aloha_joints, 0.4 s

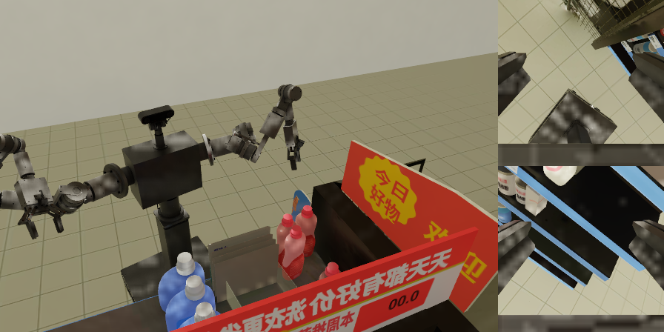R joints 143 30 -58 -113 124 109 22, 389 -548 65, 78 -1 -62, 30 -87 40, 74. L joints -38 102 -133 -90 122 138 43, 470 478 5, 28 4 -96, 61 -78 15, 74. Torso joints 0. Base. Camera 1528 -492 973, -69 46 -56, 56 83 0
[-0.669, 1.778, -2.313, -1.579, 2.123, 2.405, 0.756, 1.00, 2.494, 0.530, -1.021, -1.968, 2.163, 1.911, 0.389, 0.99, 0.000, 0.000, 0.000, 0.000]

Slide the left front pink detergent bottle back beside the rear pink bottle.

[-0.669, 1.778, -2.313, -1.579, 2.123, 2.405, 0.756, 1.00, 2.494, 0.530, -1.021, -1.968, 2.163, 1.911, 0.389, 0.99, 0.000, 0.019, -0.002, -0.027]
